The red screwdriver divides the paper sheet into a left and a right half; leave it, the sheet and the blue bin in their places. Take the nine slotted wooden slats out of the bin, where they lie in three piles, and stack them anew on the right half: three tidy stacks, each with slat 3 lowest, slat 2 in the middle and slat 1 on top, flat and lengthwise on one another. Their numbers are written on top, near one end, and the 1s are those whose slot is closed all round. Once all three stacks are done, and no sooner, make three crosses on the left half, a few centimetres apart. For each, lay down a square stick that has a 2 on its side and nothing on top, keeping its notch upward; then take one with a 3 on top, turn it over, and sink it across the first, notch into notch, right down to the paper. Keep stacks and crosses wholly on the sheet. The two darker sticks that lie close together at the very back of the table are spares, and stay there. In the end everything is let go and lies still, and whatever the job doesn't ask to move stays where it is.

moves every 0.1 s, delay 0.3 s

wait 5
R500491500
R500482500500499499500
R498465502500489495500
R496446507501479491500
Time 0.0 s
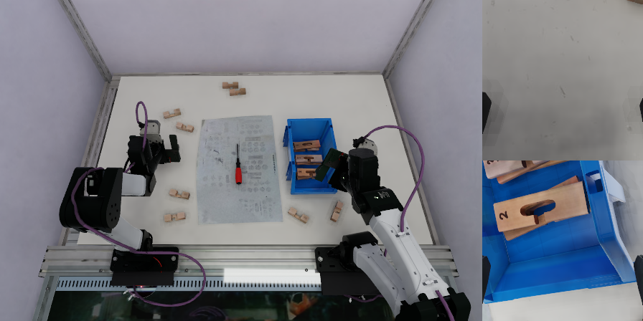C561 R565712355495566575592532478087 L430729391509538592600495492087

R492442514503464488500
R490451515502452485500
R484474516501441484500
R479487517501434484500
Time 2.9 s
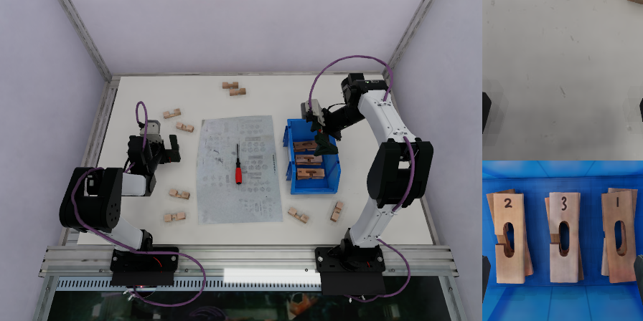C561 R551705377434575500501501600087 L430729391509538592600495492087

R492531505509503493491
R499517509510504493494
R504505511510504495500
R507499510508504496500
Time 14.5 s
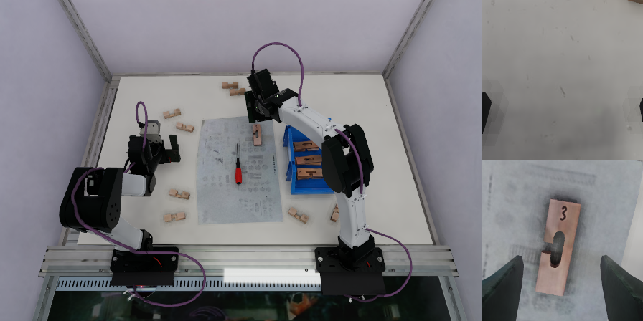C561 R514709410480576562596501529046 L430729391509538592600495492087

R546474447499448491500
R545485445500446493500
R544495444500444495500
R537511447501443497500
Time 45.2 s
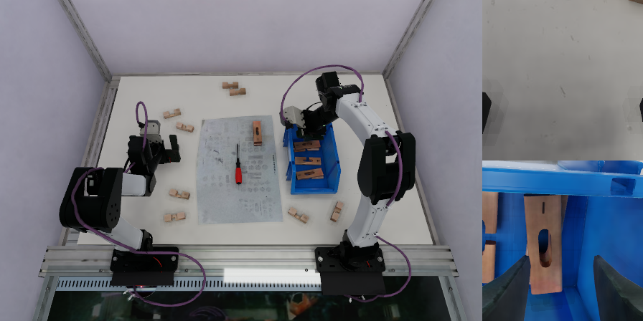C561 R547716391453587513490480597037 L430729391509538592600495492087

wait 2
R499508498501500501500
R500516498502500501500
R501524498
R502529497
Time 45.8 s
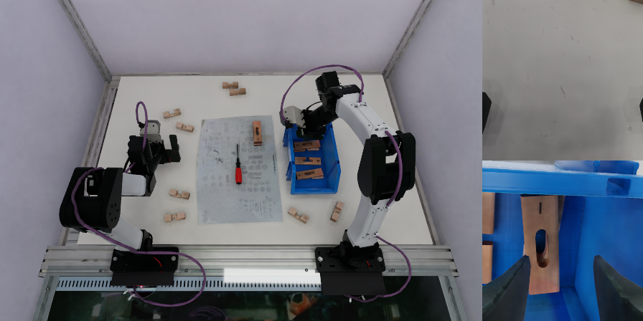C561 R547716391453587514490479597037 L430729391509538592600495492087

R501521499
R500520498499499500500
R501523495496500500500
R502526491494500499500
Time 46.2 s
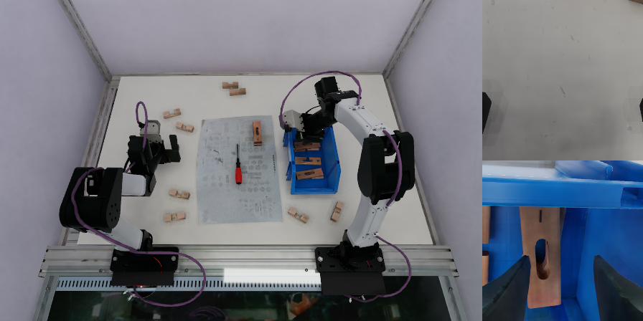C561 R547721392452586516490476597037 L430729391509538592600495492087

R502528489492499499500
R502527488492499499500
R502525488492499499500
R502524488492500499500
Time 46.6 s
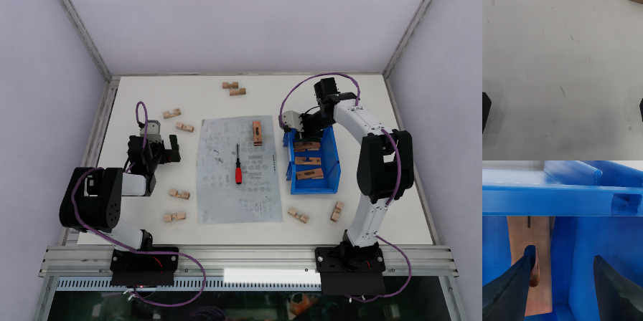C561 R547724393452586517490476597037 L430729391509538592600495492087

R502523489493500499500
R502520489494500500500
R502517489494500500500
R502515489495500500500
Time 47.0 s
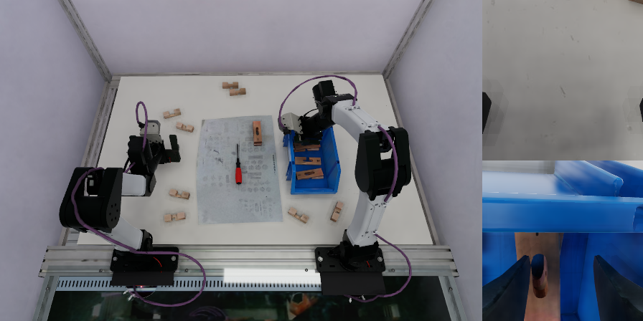C561 R547727393453587514490479597037 L430729391509538592600495492087

R502515489495500500500
R502515489495500500500
R502515488494500500500
R502513489495500500500
R501509493496500500500
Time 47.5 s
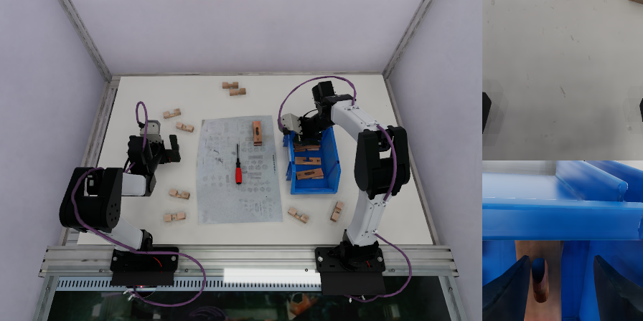C561 R547728392453587514490479597037 L430729391509538592600495492087

R501509493496500500500
R502508493496500499500
R502508494497500499500
R502508494497500499500
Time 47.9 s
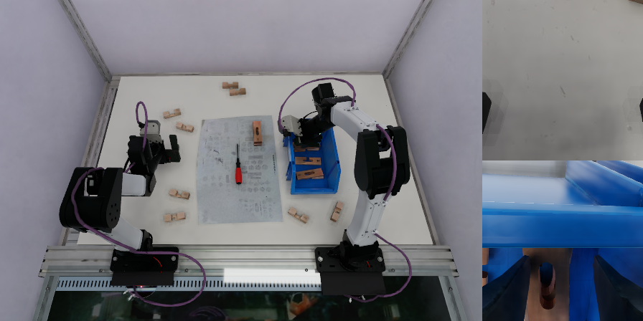C561 R547729391452587512490481598037 L430729391509538592600495492087

R502508494497500499500
R502508494497500499500
R502508494497499499500
R502508494497499498500
R502508494497499498500
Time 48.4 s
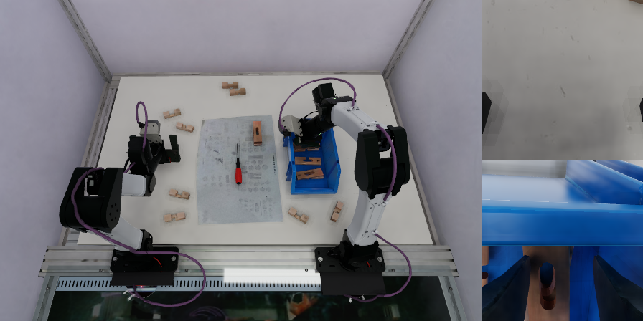C561 R547729391452587512490481598037 L430729391509538592600495492087

R502508494497500498500
R502508494497499498500
R502508494497499498500
R502508494497500498500
R502508494497500498500
R502508494497499498500
R502508494497499498500
R502508494497499498500
R502508494497500498500
R502508494497500498500
R502508494497499498500
R502508494497499498500
R501501495499499498500
R501495496501500499500
R501480497503500499500
R501465498505500499500
R501457499505500499500
R500449502507500500500
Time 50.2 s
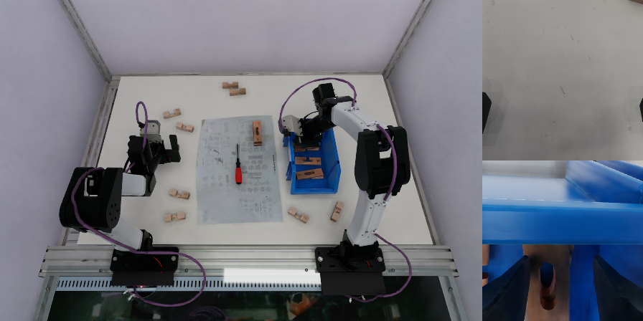C561 R547729391451587512490481598037 L430729391509538592600495492087

R499451508509500500500
R499456511510500500500
R499464510509500500500
R499469509508500500500
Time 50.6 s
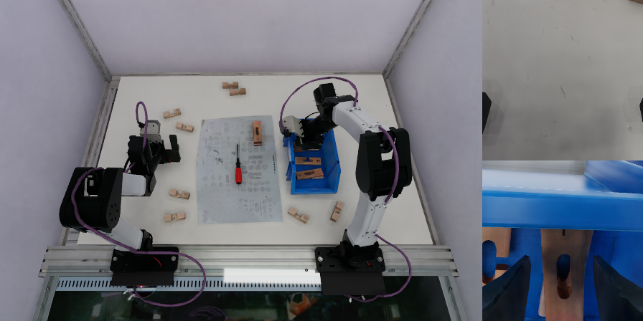C561 R547725389452587510490483598037 L430729391509538592600495492087

R499469510508500500500
R499469511509500500500
R499471511509500500500
R499479507506500500500
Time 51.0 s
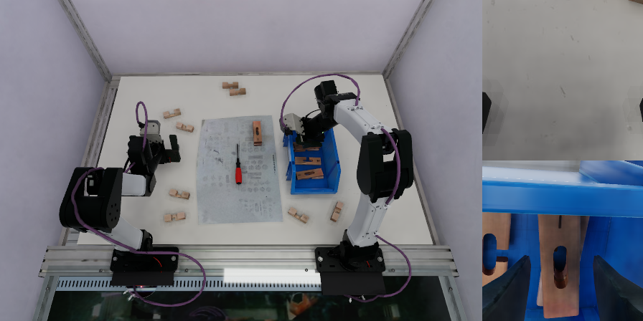C561 R547724388452587510490483598037 L430729391509538592600495492087

R500491503
R500502500
R501507499
R500507499
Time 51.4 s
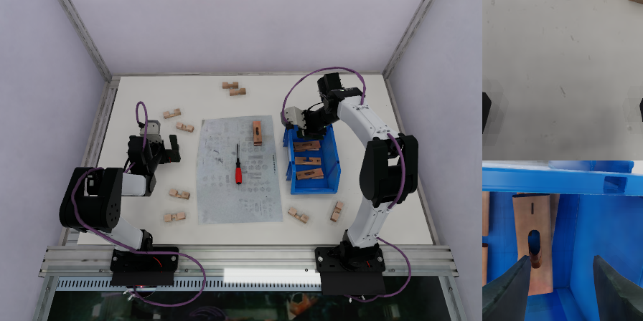C561 R547715391451585517490475596037 L430729391509538592600495492087

R500507500
R500506500
R500506500
R500506500
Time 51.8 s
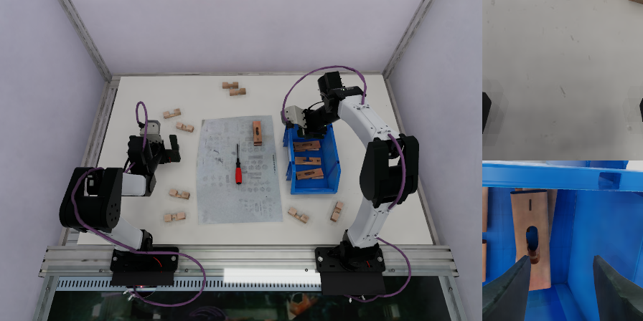C561 R547715391452586517490475596037 L430729391509538592600495492087

R499504500
hold
hold
hold
hold
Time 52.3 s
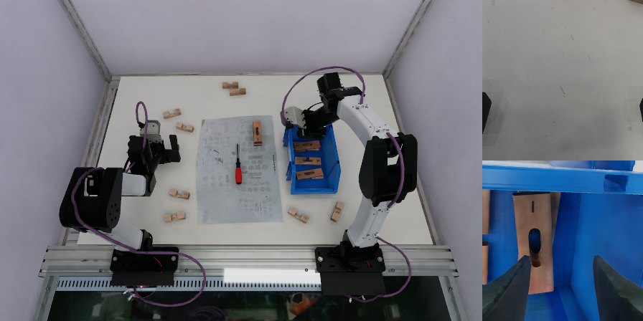C561 R547716391452586516490476597037 L430729391509538592600495492087

R499507498499500500500
R499515495497500500500
R500524496496500499500
R502530497496500499500
R502527497496500500500
R501524497496500500500
R500519497497500500500
R499518495496500500500
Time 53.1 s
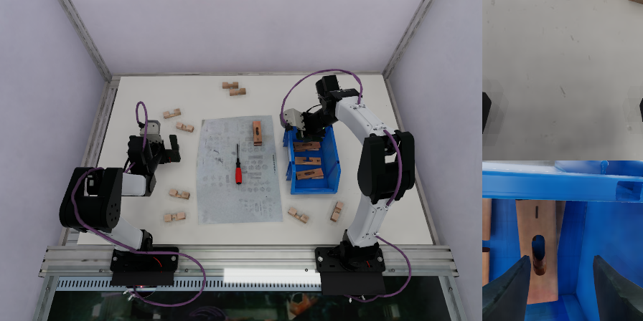C561 R547722391452587513490480597037 L430729391509538592600495492087

R500518494496500499500
R501518493495500499500
R501517493495500499500
R502517493495500499500
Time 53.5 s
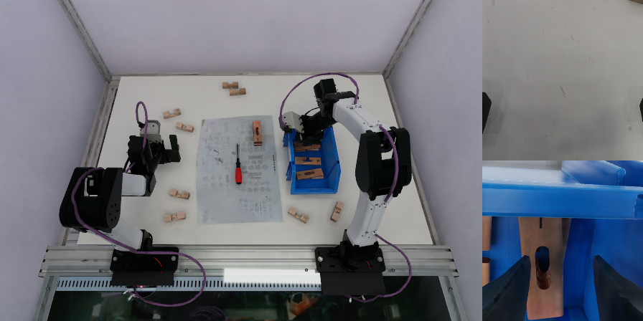C561 R547725391453587511490482598037 L430729391509538592600495492087

R501516493496500499500
R501512494497500500500
R501509494
R502508494
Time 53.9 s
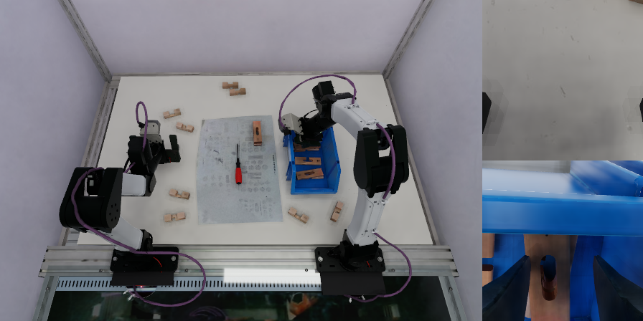C561 R547728391453588509490485598037 L430729391509538592600495492087

R501508494
R500508494
R500508494
R500508494
R501507495
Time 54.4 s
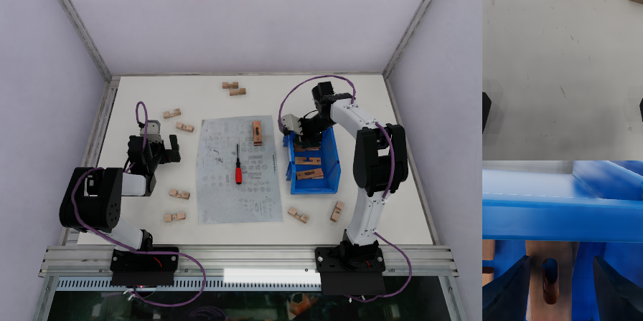C561 R547729391453588508490486598037 L430729391509538592600495492087

R501506497
hold
R499496504
R499495503
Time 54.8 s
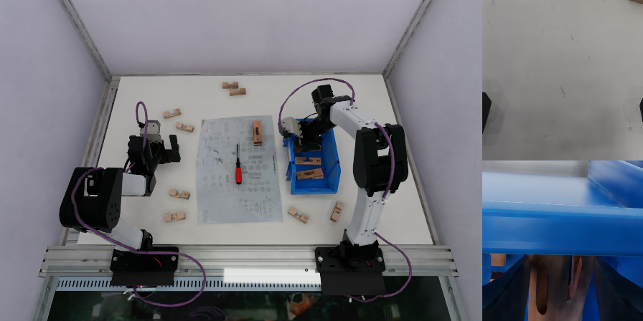C561 R548732388453588506490488599037 L430729391509538592600495492087

R499496503
R500496502
R500496503
R500496502
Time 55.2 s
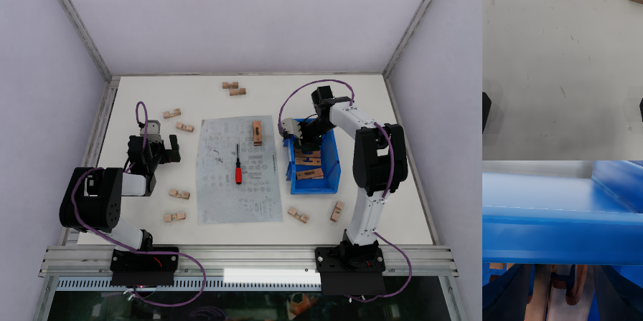C561 R547732389453588506490488599037 L430729391509538592600495492087

R500496502
R500496502
R500496502
R500497501
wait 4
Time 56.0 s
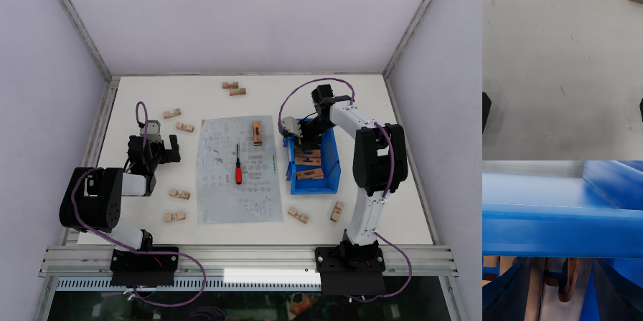C561 R547731390453588507490487599037 L430729391509538592600495492087

hold
hold
R500500500500500500463
R500500500500500500463
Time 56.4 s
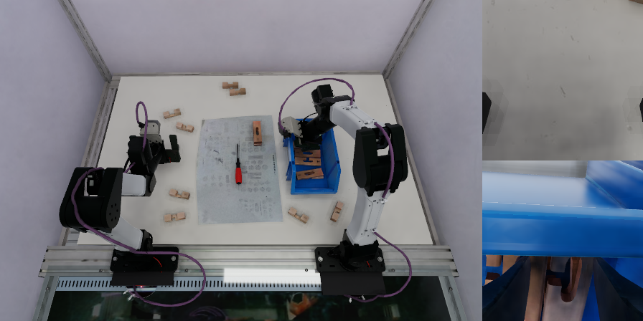C561 R547731389453588507490487599037 L430729391509538592600495492087

R500500500500500500476
hold
hold
hold
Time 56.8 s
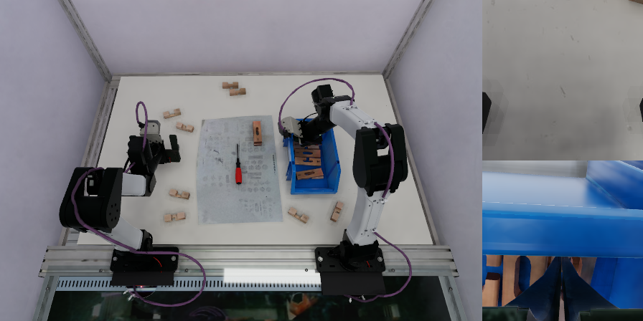C561 R547731389453588507490487599000 L430729391509538592600495492087

R500491501501500500500
R500482502503500500500
R499458503506500501500
R499437504508500501500
R499416503508500501500
R498405501507500501500
R489414489503505501500
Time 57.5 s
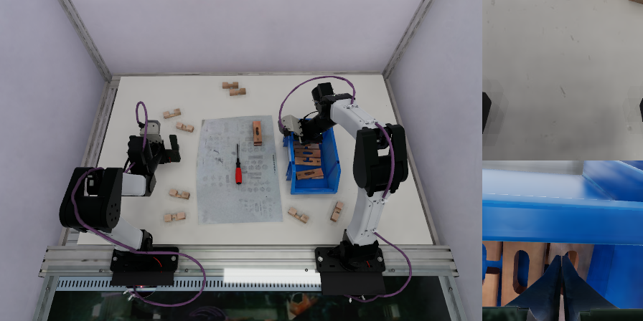C561 R547726390453588508490486599000 L430729391509538592600495492087

R480429475498510500500
R462448461495518500500
R450457456494524500500
R442470456496529501500
